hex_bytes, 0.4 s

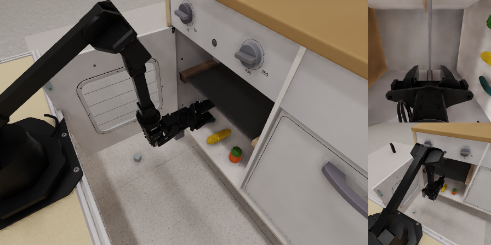R 66 415 396, 84 0 55, 0 100 0, 41. Camera 742, 0 76 65, 100 0 0

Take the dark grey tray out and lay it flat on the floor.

80F7DE93482180980246B
